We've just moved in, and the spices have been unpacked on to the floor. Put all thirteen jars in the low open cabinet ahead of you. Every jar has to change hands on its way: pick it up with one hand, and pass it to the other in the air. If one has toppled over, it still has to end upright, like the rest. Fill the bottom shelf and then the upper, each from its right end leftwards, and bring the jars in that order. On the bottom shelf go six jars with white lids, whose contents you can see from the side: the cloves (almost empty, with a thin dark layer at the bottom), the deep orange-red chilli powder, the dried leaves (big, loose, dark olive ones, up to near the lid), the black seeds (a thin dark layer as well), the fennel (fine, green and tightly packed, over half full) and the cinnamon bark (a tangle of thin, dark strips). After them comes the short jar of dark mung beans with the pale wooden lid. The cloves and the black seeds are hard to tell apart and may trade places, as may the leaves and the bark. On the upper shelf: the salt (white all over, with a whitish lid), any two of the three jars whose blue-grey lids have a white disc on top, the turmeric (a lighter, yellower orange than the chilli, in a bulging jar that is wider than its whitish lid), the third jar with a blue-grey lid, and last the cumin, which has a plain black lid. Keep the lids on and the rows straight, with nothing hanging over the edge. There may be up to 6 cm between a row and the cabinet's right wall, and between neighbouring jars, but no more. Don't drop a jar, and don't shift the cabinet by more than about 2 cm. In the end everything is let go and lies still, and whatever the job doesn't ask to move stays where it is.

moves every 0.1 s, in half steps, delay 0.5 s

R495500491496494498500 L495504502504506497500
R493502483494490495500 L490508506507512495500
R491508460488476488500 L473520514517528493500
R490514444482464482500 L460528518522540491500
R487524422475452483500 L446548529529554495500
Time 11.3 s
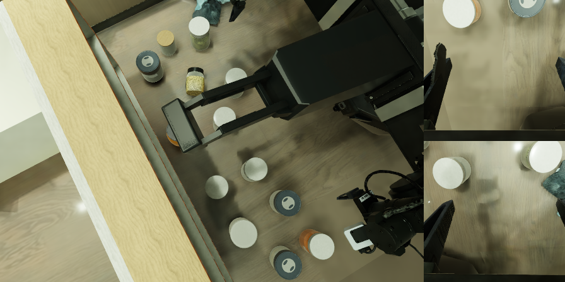C580 R509678381475596490461500592101 L586677231480597486455504589101

R490532399464442482500 L438560532530562497500
R489542392465442489500 L436574544530566503500
R494546381463440493500 L430580548528568512500
R506546367456440498500 L432586556525570517500
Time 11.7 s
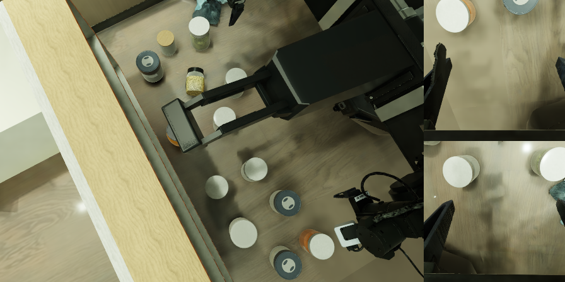C580 R507680374483597480448508585101 L581680233483598498472497596101

R503550368457444506500 L432592551521566521500
R507554369458446513500 L431592558520564528500
R507554369457450519500 L432594556516564530500
R508554370457454523500 L434594557514562534500
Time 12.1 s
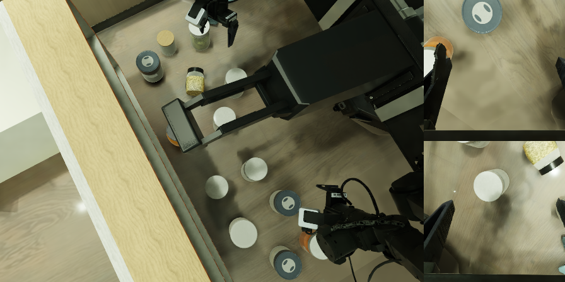C580 R504687352504588453418530550101 L567693241484596524521479596101

R508552370456456525500 L435594555513558538500
R509544388459466524500 L445580549511548537500
R506538407464474522500 L455566540509540531500
R506526438477482515500 L469544527506528523500
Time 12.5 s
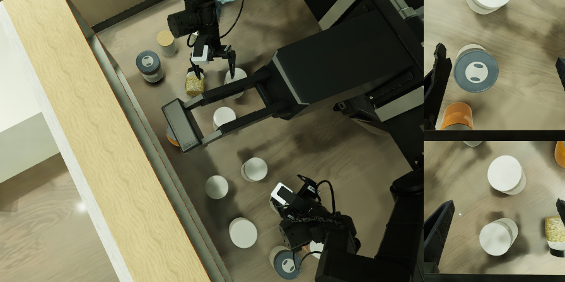C580 R504696326518572433404528504101 L553711252482588544567478571101

R502516461485490508500 L480526517505516513500
R500504482492494503500 L493510510502508505500
R500500496 L497502505
hold
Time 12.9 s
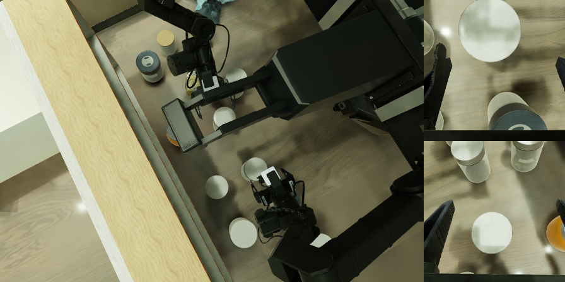C580 R506705303526554420404506473101 L542727261479580557592496539101

hold
hold
hold
hold
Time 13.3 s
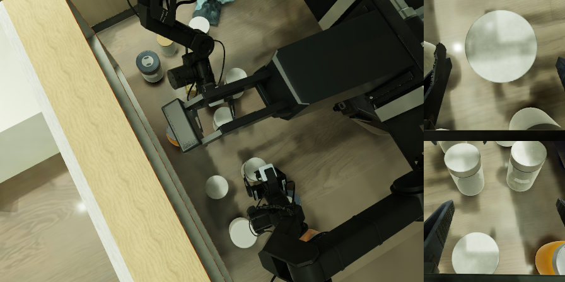C580 R506708298527550418405500468101 L539731263478578559594501533101

hold
hold
L497510501
L495520502
L495540506
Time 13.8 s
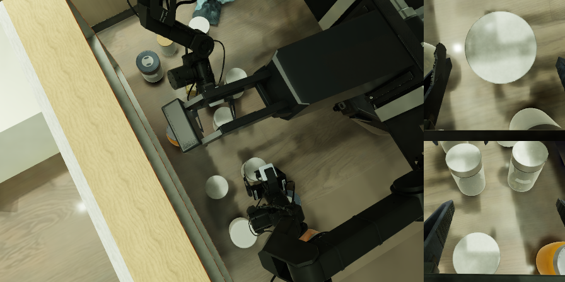C580 R506707298528550418405501468101 L539730264479577560595501533101

L496554512
L495556520
L493554523
L490536520
L492522516
L494508508500500500460
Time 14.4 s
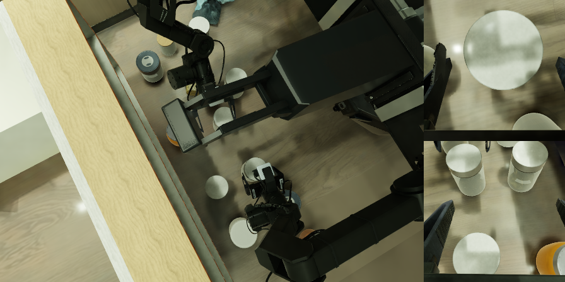C580 R506707298528550418405500468101 L538737265479577560595501532101

L496502500500498500460
L498500499500498500472
L500500500500500500478
L501498498500500500478
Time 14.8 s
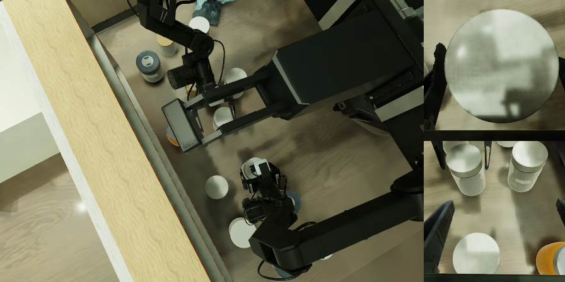C580 R506707298528550418405500468101 L537744269479577561595501531101

L501498498500498500478
L495488502
L490478506
L471448519
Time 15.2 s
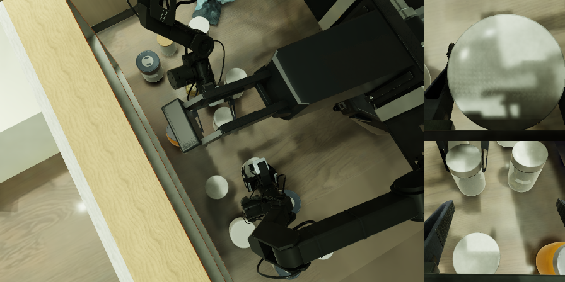C580 R506707298528550418405500468101 L537745270479577561595501532081

L453424528502502501490
L430396541504502504490
L417384546504500504490
L410376551505500507490
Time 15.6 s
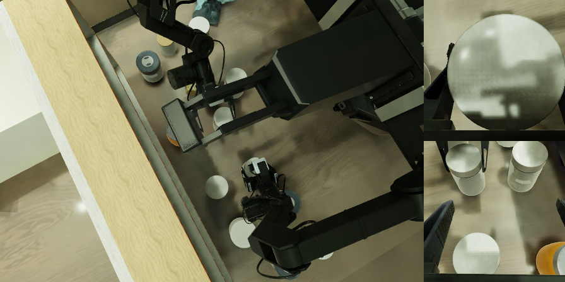C580 R506707298528550418405500468101 L536744270479578559595501532081

L409376549505498507490
L421390543505498507490
L430404537505498507490
L452432525504498504490
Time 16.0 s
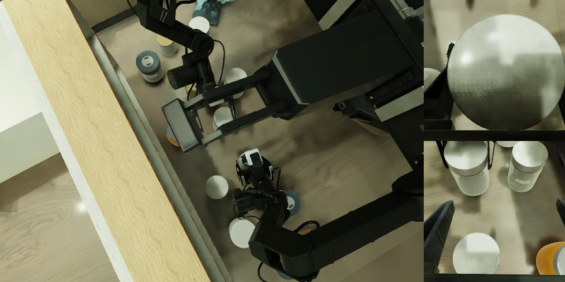C580 R506707298528550418405500468101 L527728276482579559595498531081

L467452517504498504490
L481476506
L488484501
L492490498
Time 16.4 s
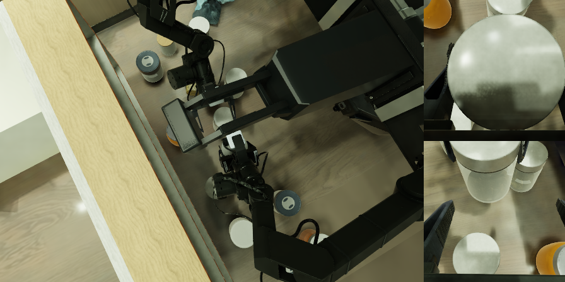C580 R506707298528550418405500468101 L513709285481579559595500531081

L494490499
L492490498
L494490499
L494492499
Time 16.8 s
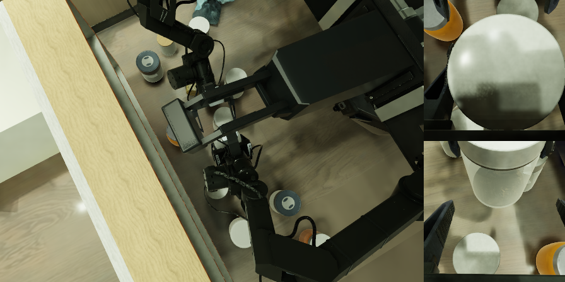C580 R506707298528550418405500468101 L510704287480578559595500532081

L496496500
hold
hold
hold
hold
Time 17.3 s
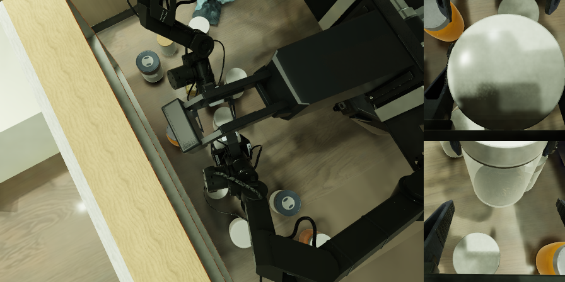C580 R506707298528550418405500468101 L510703287479578560595501532081

R505506489
R509514478
R516526459
R520532445498502499500
R523534440
R525536441
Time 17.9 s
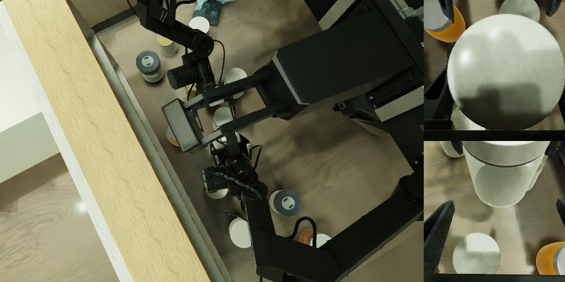C580 R506707298528550418405500468101 L509703287479577560595501532081

R518526455498500499500
R512518468
R504510482498500499460
R501502489498500499460
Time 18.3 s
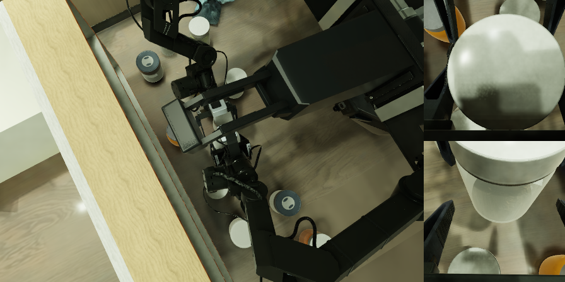C580 R509713289528550418405500468101 L509703287479577560595501532081

R502500496500500500472
R501500498500502500478
R502500496500500500478
R502500496500500500477
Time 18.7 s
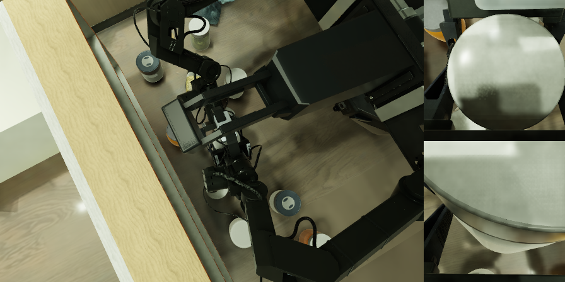C580 R512717283528549417405500468087 L509703287479577560595501532081

L502498501500500500520
L502498501500500500520
L503500499498500499515
R497492496 L504506497
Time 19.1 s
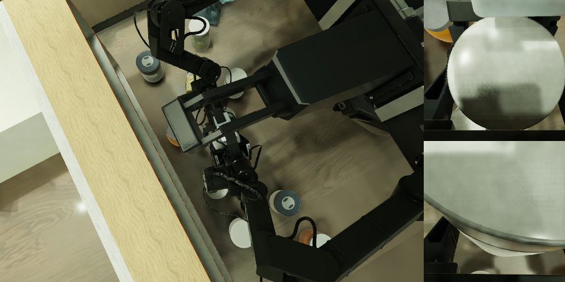C580 R512717283528549417405500468082 L509703287479577560595501532081

R492490507494502499490 L509506487
R489490517492502498490 L514508476
R476504553493506496490 L523510449497498496500
R465516579492510494490 L530510430497496496500
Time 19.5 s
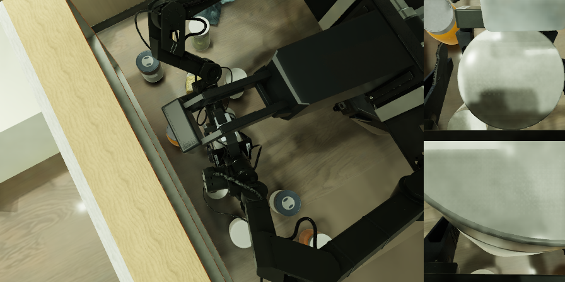C580 R513719283529550418405501468082 L509702287478576561595501532100

R440518604504520496490 L550516404495494497500
R421514615513530495490 L568522389496494496500
R403496610520538496490 L585530382495492493500
R395492609526544497490 L593534381493490492500
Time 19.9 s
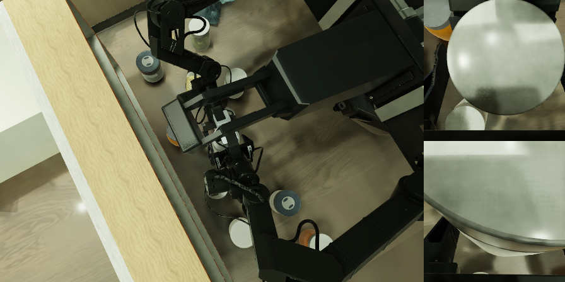C580 R511716285528543414405501469082 L511703283479576561594500533100

R388486601527548500490 L603538386491492491500
R383484596529552501490 L609542389490492488500
R379484587526556502490 L611542392490490488500
R372484582524560505490 L614542396490490488500
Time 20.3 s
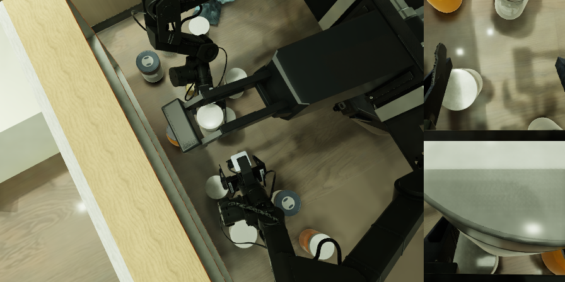C580 R496719306513547413401507489082 L522706264477576560593498538100

R366492572520564510490 L621546399490488488500
R361496565516564512490 L622546402492486489500
R354504546506564519490 L623544405493484492500
R349510535501564525490 L625542406493484492500
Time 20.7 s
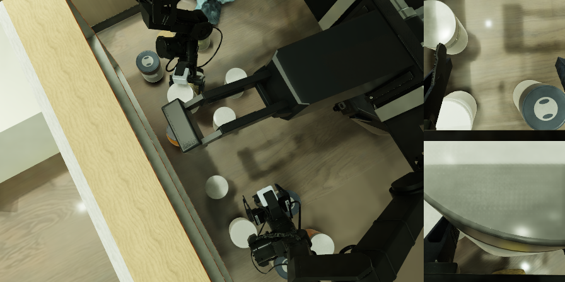C580 R474716323484562423405510528082 L540712242475579557590497543100

R362522517492556530490 L625542410494482495500
R373530504488550532490 L620542410494480499500
R396528493488538525490 L606538421493484501500
R417520483487528518490 L594532433494488499500
